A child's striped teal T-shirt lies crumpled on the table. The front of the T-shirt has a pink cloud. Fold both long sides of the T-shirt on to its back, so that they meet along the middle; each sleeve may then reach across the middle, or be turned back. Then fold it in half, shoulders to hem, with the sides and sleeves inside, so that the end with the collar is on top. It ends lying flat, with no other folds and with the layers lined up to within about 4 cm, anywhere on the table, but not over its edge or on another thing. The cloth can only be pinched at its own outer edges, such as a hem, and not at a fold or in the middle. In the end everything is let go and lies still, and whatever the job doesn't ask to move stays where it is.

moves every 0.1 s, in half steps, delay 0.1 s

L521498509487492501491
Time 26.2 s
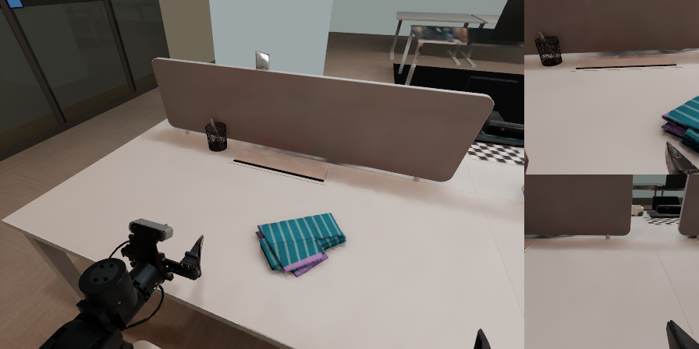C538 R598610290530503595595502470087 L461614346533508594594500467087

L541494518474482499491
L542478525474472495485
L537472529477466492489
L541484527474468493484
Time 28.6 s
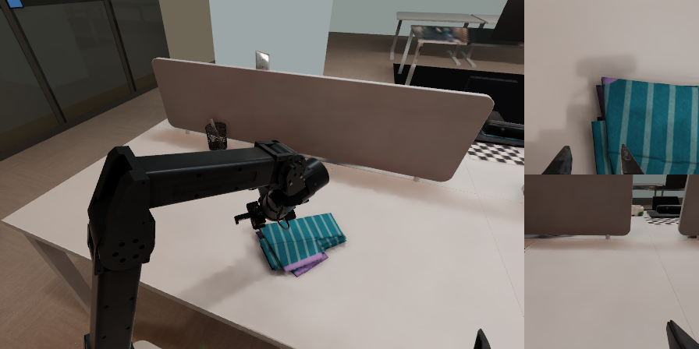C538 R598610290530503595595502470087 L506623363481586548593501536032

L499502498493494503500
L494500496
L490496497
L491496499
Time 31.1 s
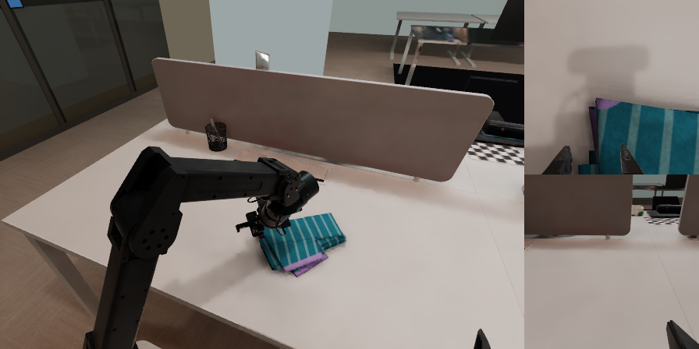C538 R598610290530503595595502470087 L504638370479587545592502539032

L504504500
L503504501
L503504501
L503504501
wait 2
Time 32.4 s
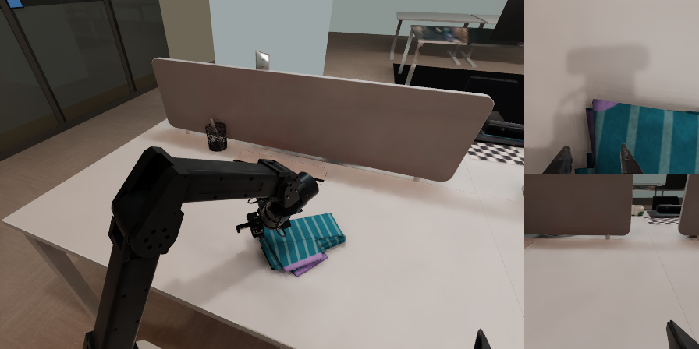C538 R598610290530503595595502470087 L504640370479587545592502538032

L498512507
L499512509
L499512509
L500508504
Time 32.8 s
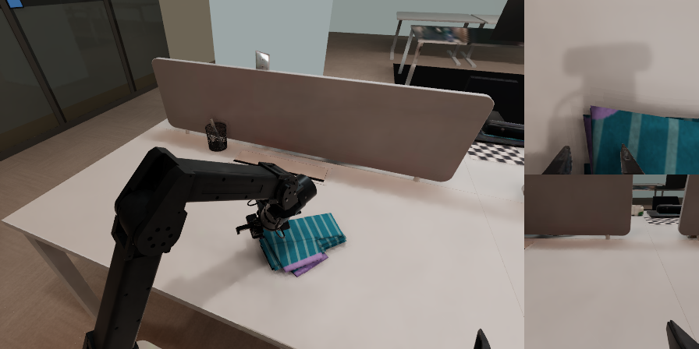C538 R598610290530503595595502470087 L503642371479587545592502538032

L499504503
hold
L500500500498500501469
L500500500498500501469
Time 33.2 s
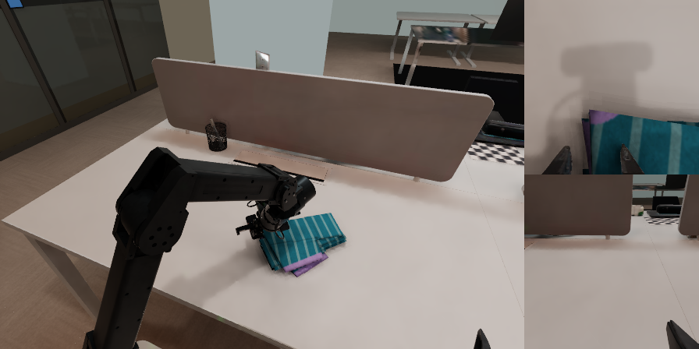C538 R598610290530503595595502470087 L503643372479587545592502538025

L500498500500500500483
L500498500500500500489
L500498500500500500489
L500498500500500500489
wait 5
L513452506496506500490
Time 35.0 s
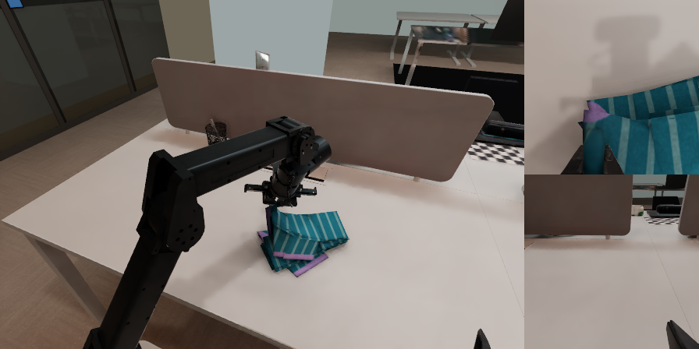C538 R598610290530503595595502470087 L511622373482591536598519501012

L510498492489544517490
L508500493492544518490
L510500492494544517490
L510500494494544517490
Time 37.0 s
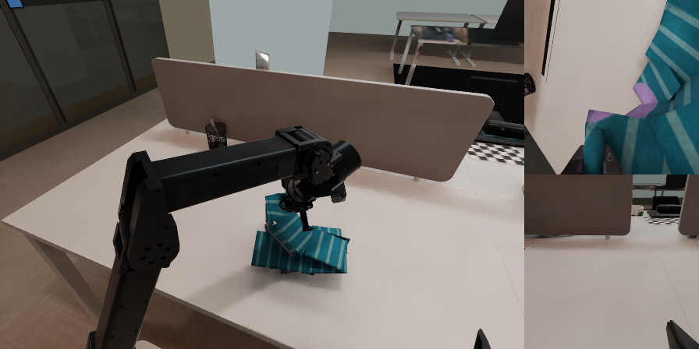C538 R598610290530503595595502470087 L520606369489572568512569429012

L517380500531528518490
L516368498532528517490
L512364498533526519490
L513364495536524520490
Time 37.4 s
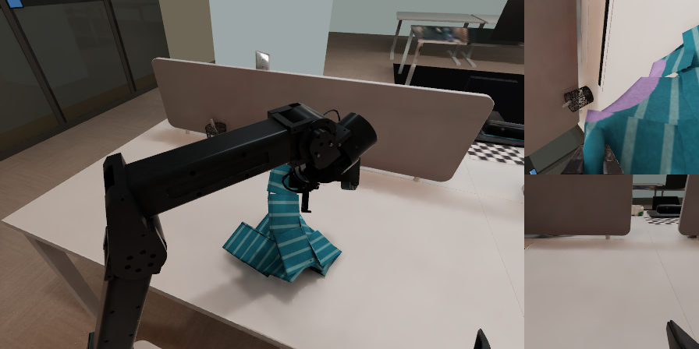C538 R598610290530503595595502470087 L524585369497558581490581442012

L515364494538522520490
L521366494540520515490
L523366493541516512490
L530372488544512502490
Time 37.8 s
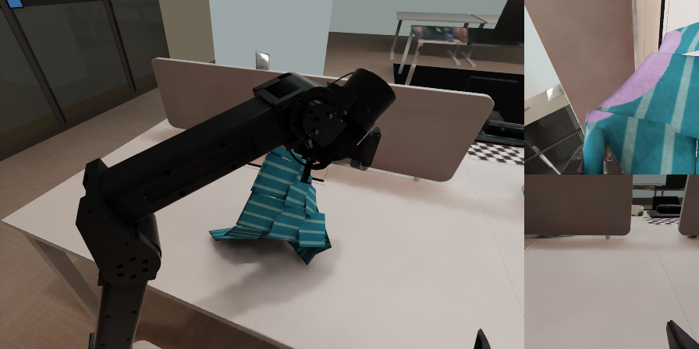C538 R598610290530503595595502470087 L528562367505540592472589463012

L533380485547508495490
L532386488547506488490
L526382490547504484490
L510372494546500486490
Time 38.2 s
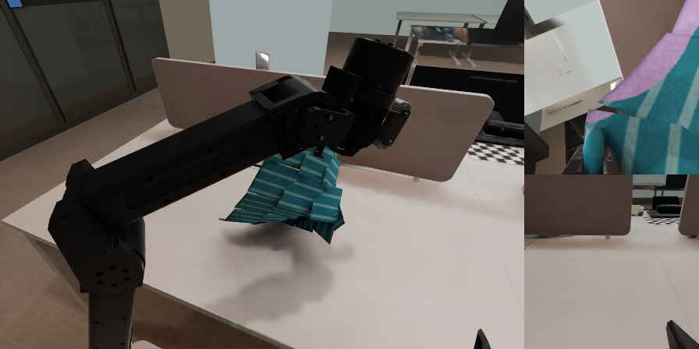C538 R598610290530503595595502470087 L536542365513514598470595491012

L500362496548498490490
L474368506540494493490
L458380514532494494490
L470428512518496495490
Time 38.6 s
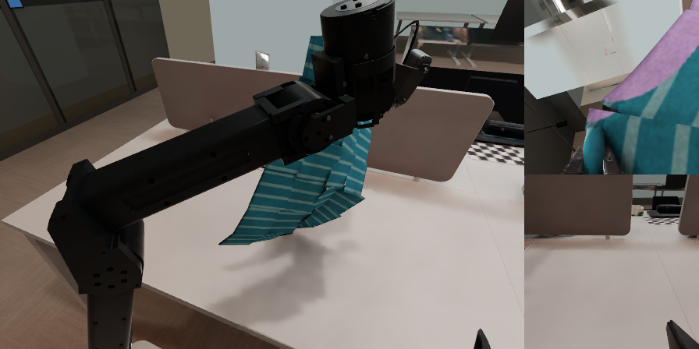C538 R598610290530503595595502470087 L534520366511488599473595514012

L493466503509500496490
L509492496504504499490
L510496498503504497490
L505492496504504494490
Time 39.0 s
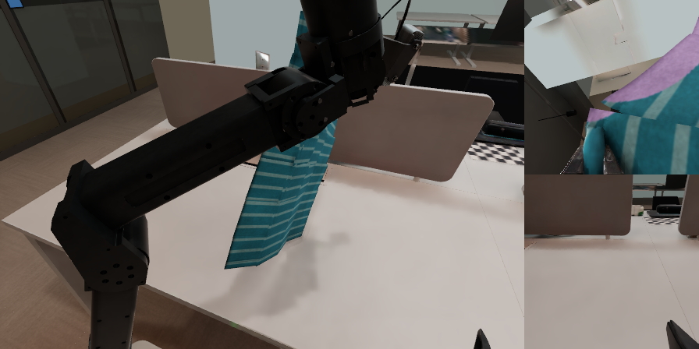C538 R598610290530503595595502470087 L531514367508484598472594518012

L505492496504504494490
L506494498503504497490
L502494499
hold
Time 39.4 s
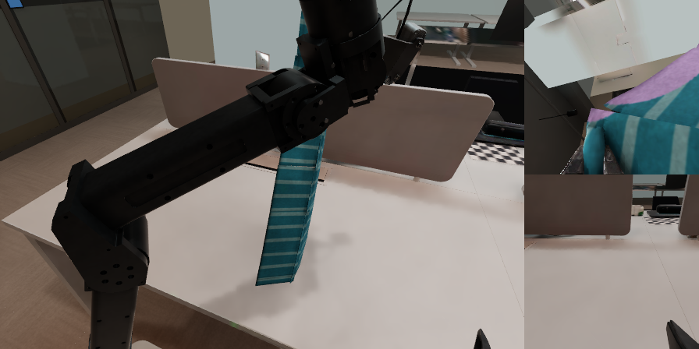C538 R598610290530503595595502470087 L532513367509482598474595519012

hold
hold
hold
hold
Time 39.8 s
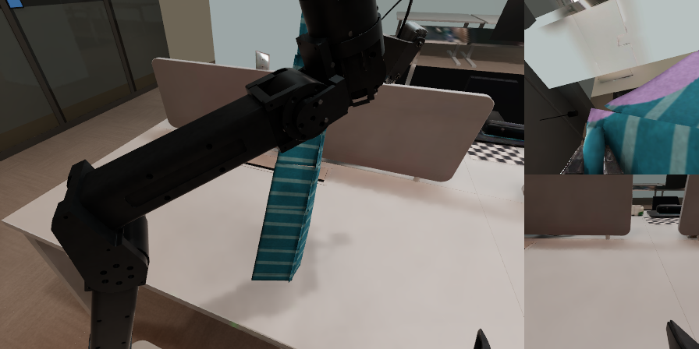C538 R598610290530503595595502470087 L532513367510482598474595520012

hold
hold
hold
L472506511494500496490
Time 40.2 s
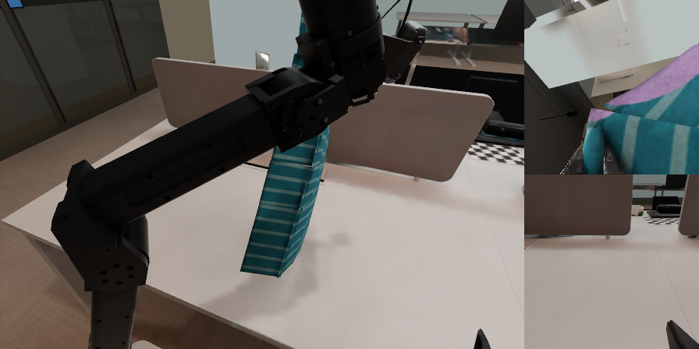C538 R598610290530503595595502470087 L532513367510482598474595520012

L444510522488500492490
L425514529485498489490
L443510520487498490490
L452520519483500489490
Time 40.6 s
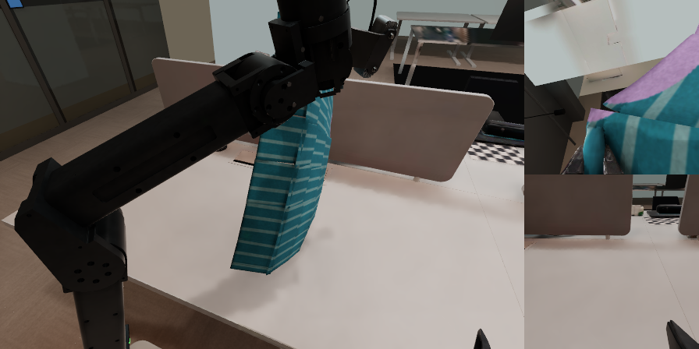C538 R598610290530503595595502470087 L522514371508487599480597514012

L447530523478500487490
L428532526475498484490
L449518513484498487490
L455526511484498487490
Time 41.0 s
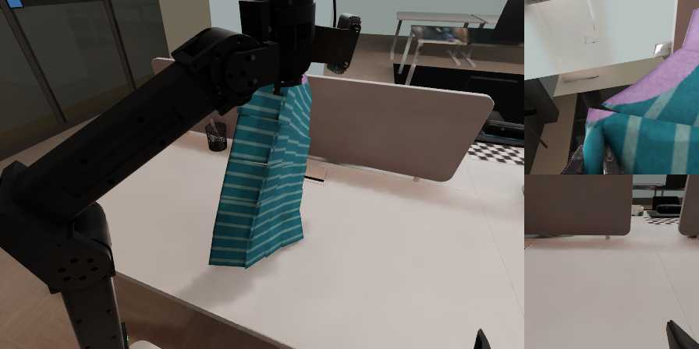C538 R598610290530503595595502470087 L512518376507499600488599502012

L451536517480498486490
L432544524475496484490
L453528512483498489490
L456530508485498489490
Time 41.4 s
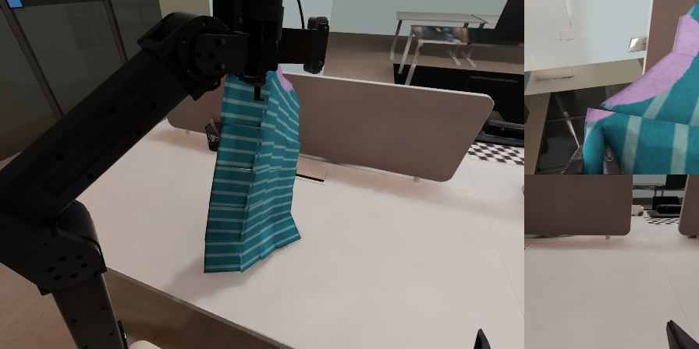C538 R598610290530503595595502470087 L502524379507511599496599489012

L449538513482496486490
L433548520477492485490
L453536512483494489490
L456538508485496489490
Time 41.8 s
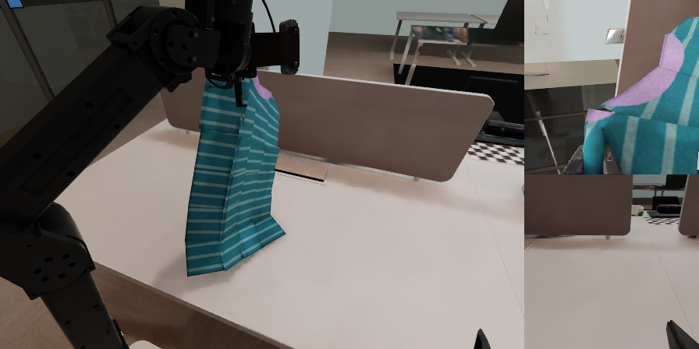C538 R598610290530503595595502470087 L493530382507522597506597478012

L451546512482494486490
L437552516479490485490
L457540510485494489490
L459542510485494489490
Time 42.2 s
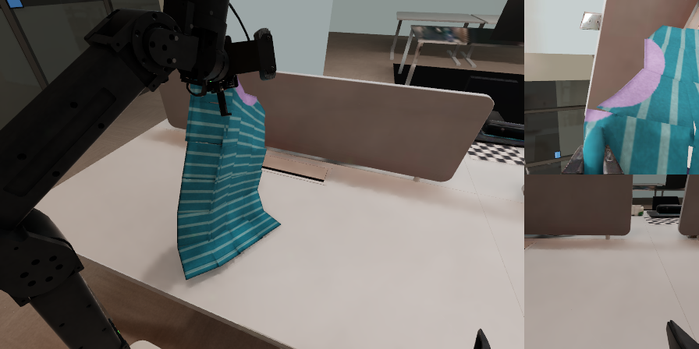C538 R598610290530503595595502470087 L484538385506532595515593467012

L453546512482492486490
L442556516479490485490
L461542509485492489490
L462542508485492489490
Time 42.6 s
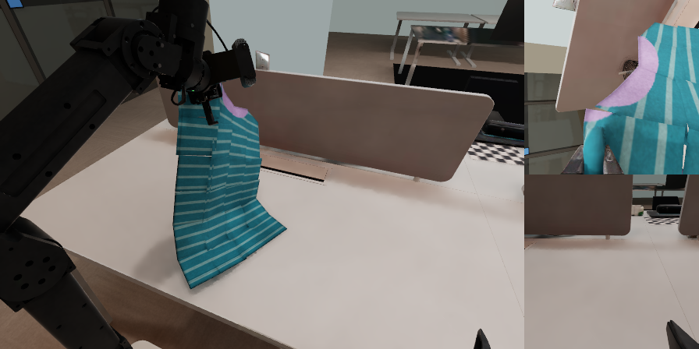C538 R598610290530503595595502470087 L474548388505543590526586457012

L458548512483490485490
L446560515481486484490
L449564513481484484490
L451562512481484484490
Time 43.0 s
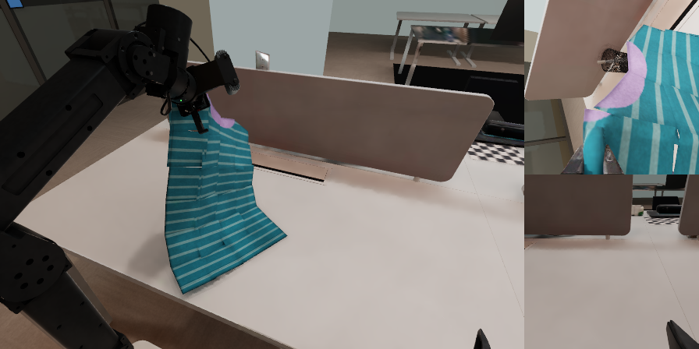C538 R598610290530503595595502470087 L467556390505551586537579451012

L452560514483482483490
L452560514485482484490
L451562517486482486490
L451560517489482487490
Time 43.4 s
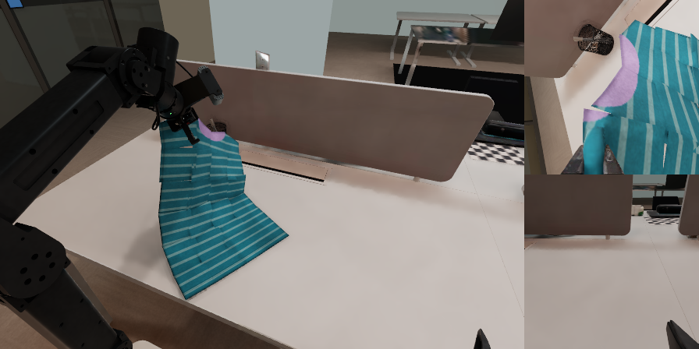C538 R598610290530503595595502470087 L458568392502560580550568447012

L466540513495486491490
L466544513495486491490
L459550516495484491490
L447560518492480490490
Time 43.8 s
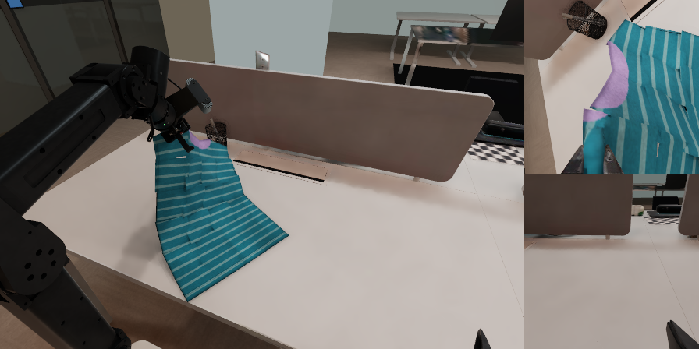C538 R598610290530503595595502470087 L451577395500564577560561449012

L463542514495486493490
L465544516496484491490
L459552516496482489490
L450564519493478488490
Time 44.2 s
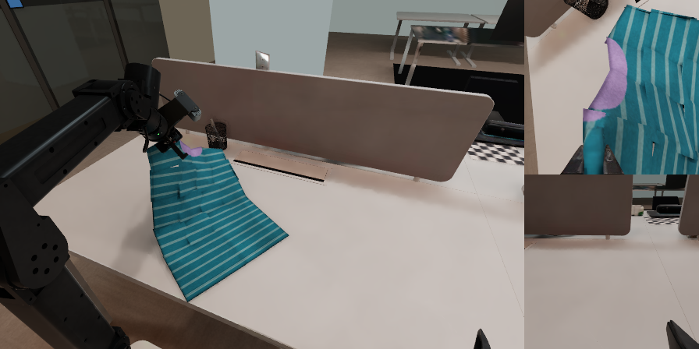C538 R598610290530503595595502470087 L443586397496567574569555453012

L463546514495484491490
L465546514495484491490
L458552514496480491490
L448566516494478490490
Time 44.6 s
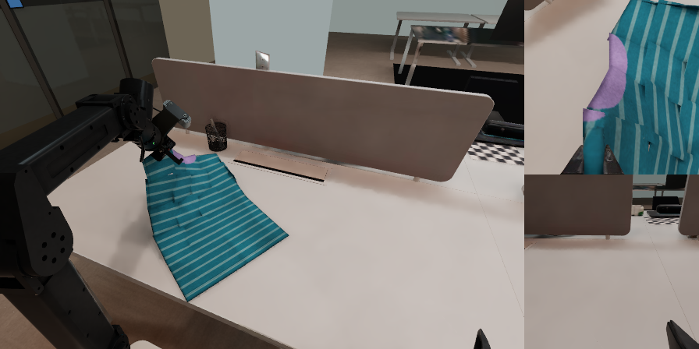C538 R598610290530503595595502470087 L436595400493570571578549460012

L463548510495484491490
L464544512497484493490
L456550515498482490490
L448564516496480489490
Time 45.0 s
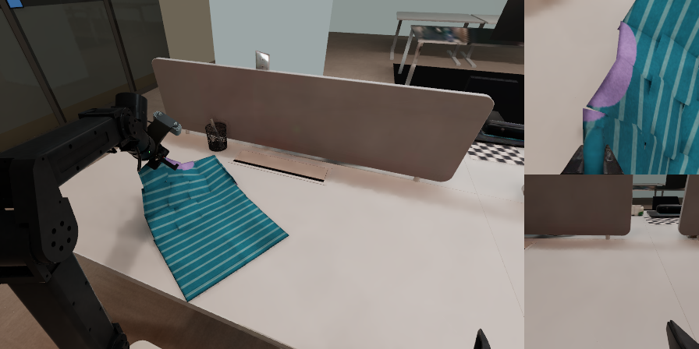C538 R598610290530503595595502470087 L429604402491572569585542468012

L461548509495486493490
L462544508499486496490
L454550509499484498490
L444564511499482498490
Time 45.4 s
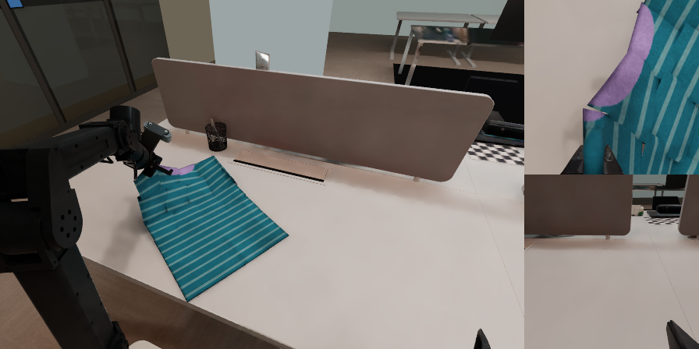C538 R598610290530503595595502470087 L421613405488573567590537476012

L457548506498486501490
L460546507499488503490
L453550507501486502490
L444564505499484503490
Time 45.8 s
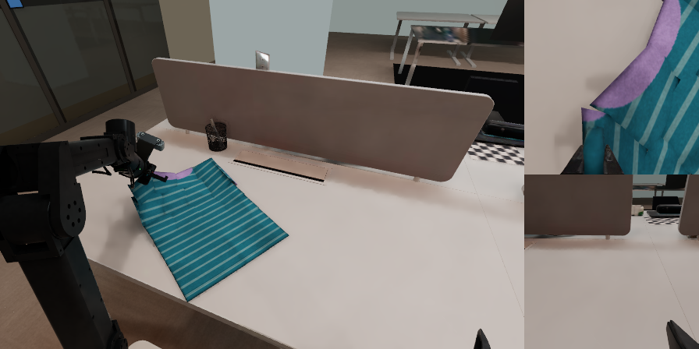C538 R598610290530503595595502470087 L414622407484573566592536483012

L457548500499488503490
L460548501499490503490
L455556500499490503490
L451570495496490501490
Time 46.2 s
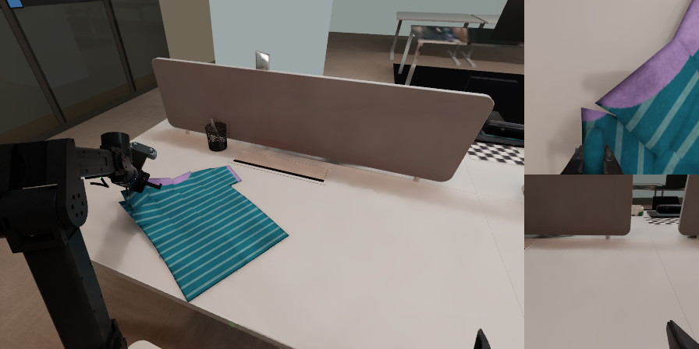C538 R598610290530503595595502470087 L405631408479573566593536490012

L463554493496492501490
L471540496499494503490
L473534496
L472538494
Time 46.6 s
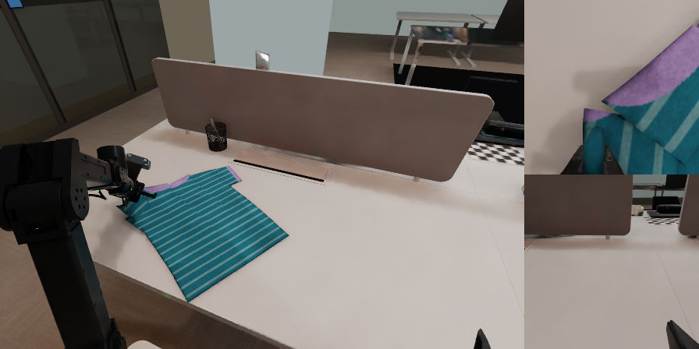C538 R598610290530503595595502470087 L399640408477573564593535494012

L476532492497496503490
L480526493
L484522491
L484522491
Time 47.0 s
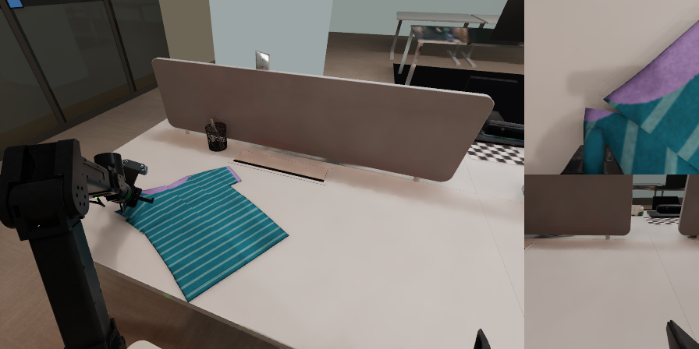C538 R598610290530503595595502470087 L396645408476573564593535495012

L484522491
L484522493497496503490
L484522491497496503490
L487518490497496503490
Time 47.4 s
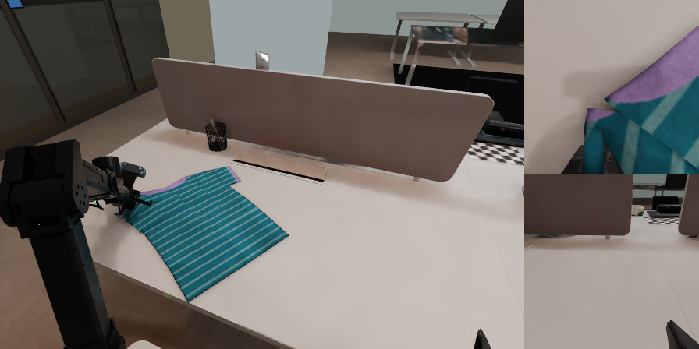C538 R598610290530503595595502470087 L394648408476572565593535495012

L492512490495498504520
L495510491495498504520
L495510491494498502515
L495510491
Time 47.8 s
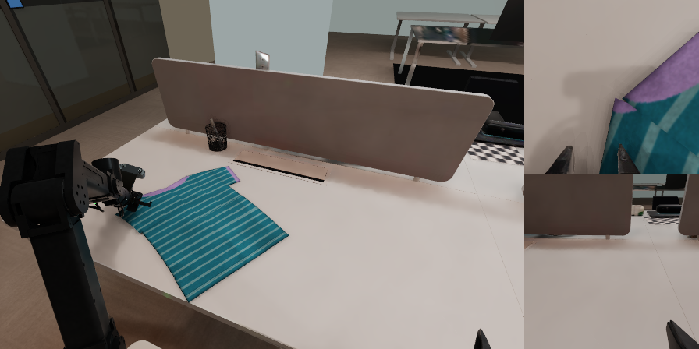C538 R598610290530503595595502470087 L393648408475572565593536496029

L495510491
L497508493
L498506494
L499504496
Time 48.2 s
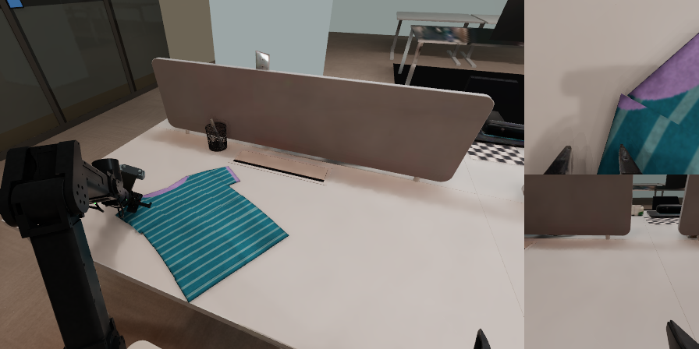C538 R598610290530503595595502470087 L393649407475573564593536496030

L499502498
hold
hold
hold
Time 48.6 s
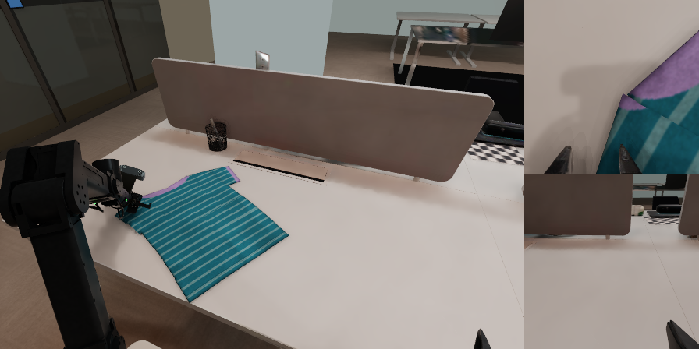C538 R598610290530503595595502470087 L393649407474574563593536496030

hold
hold
hold
L515466494499496498500
L532434488498492494500
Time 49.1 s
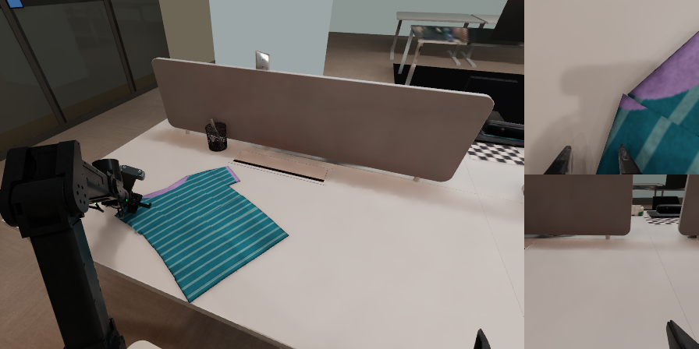C538 R598610290530503595595502470087 L393649406474575561593536496030

L539432474496480489500
L538448466493470481500
L535476452487464477500
L533482447487462477500
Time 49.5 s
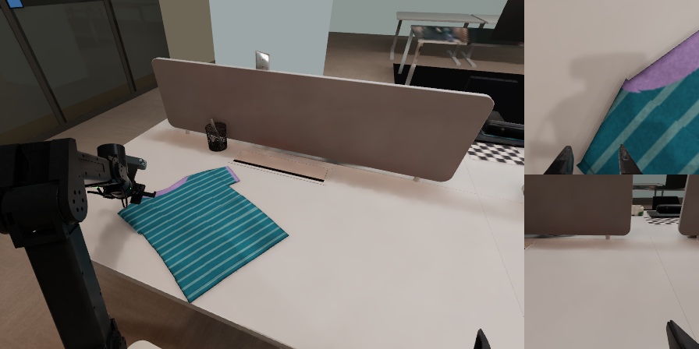C538 R598610290530503595595502470087 L399639402472579555595530506030

L532482451489460478500
L533484453489460478500
L534492450489460476500
L534496448489460476500
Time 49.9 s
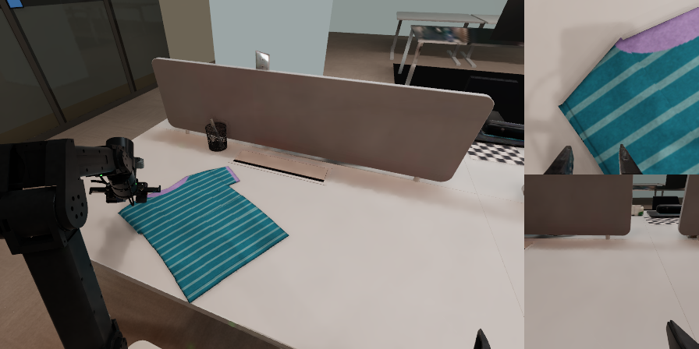C538 R598610290530503595595502470087 L406637393471586541595519526030

L534502450489460478500
L534504450489460478500
L534510450489462478500
L535512452489462478500
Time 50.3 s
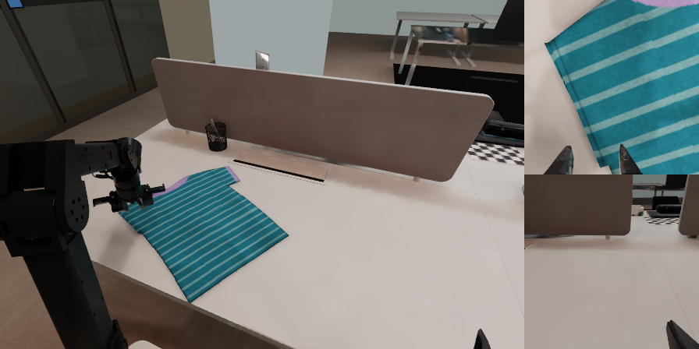C538 R598610290530503595595502470087 L413638383475593526586509549030

L536518454489464478500
L533522457490468480500
L527520464492474484500
L521516472493478488500
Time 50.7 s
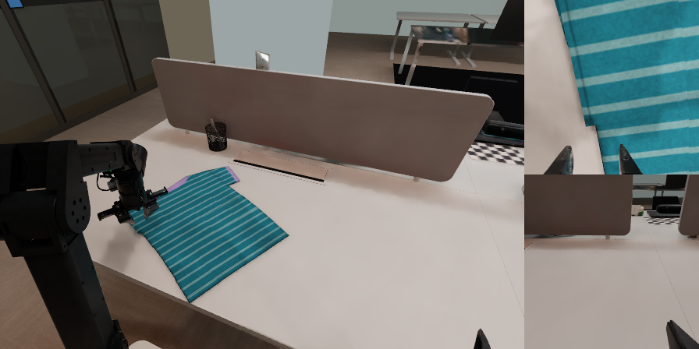C538 R598610290530503595595502470087 L417641376481597516577505564030

L519512478496482489500
L518512480496486491500
L514512482495490493500
L513510484495490493500
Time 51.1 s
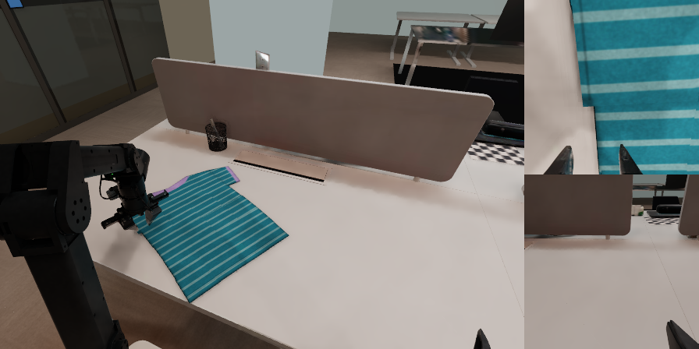C538 R598610290530503595595502470087 L420643373484598512570502571030

L513510484495490493500
L512512482495490493500
L511510485495492493500
L508506488498496494500
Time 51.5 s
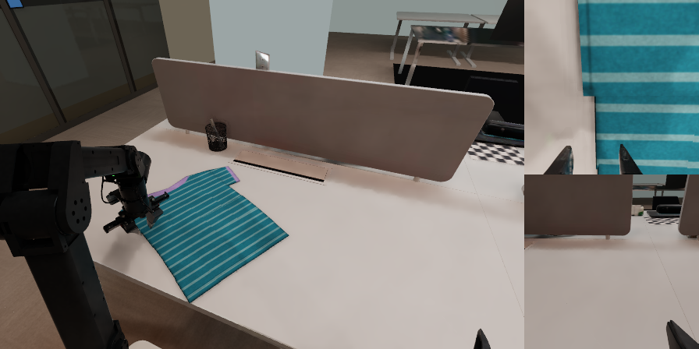C538 R598610290530503595595502470087 L421644371486599510566502575030

L505504492
L504502494
L504500499
L504500499
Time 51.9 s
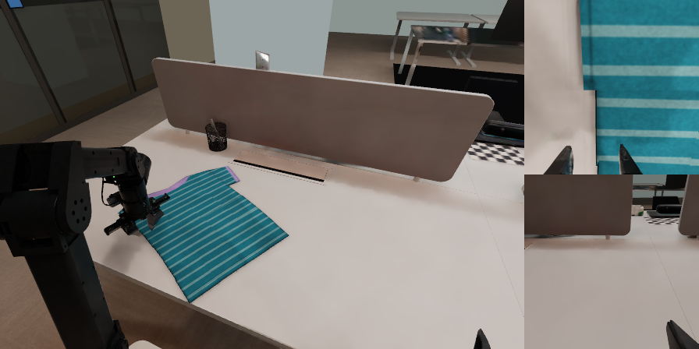C538 R598610290530503595595502470087 L422645370488599509566501575030

L504500499
hold
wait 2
L501510497500502500500
L501518497500506500500
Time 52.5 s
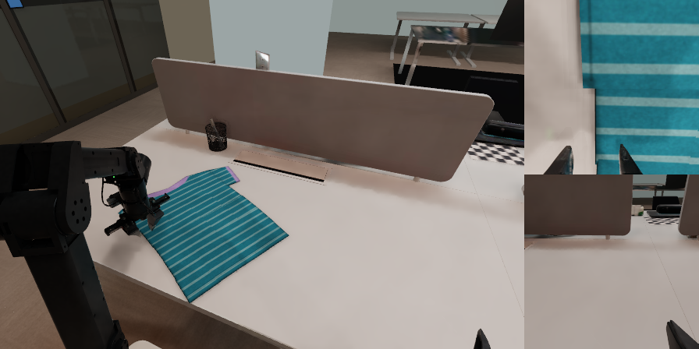C538 R598610290530503595595502470087 L422646370488599509565501576030

L500520500500508500500
L499512503
L501512502
L502516499498504501500
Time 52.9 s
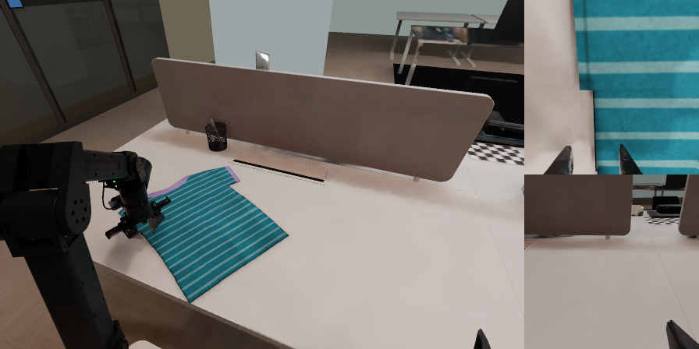C538 R598610290530503595595502470087 L423648369489599510567500574030

L502520499498506501500
L500520500498508501500
L500514500
L501510502
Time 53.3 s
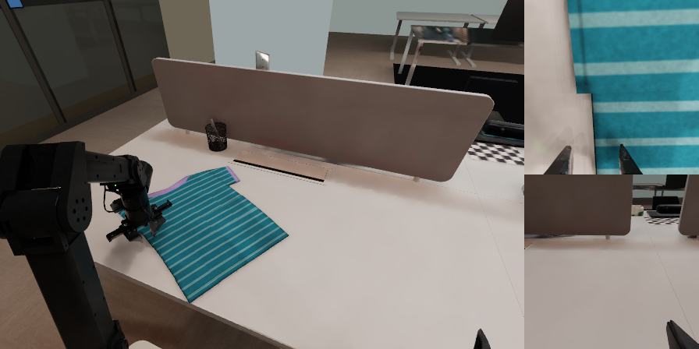C538 R598610290530503595595502470087 L423650369489599509569501572030

L501506502
L500506500500502500470
L500504500500502500470
L500504500500502500484
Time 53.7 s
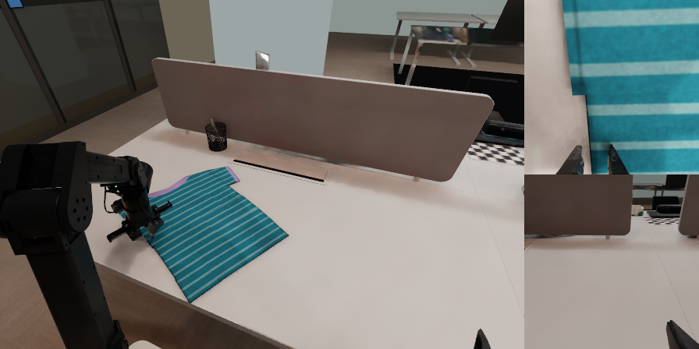C538 R598610290530503595595502470087 L423651369489599510570501572014

L498502501500500500489
L500502500500500500489
L500502500498500501490
hold
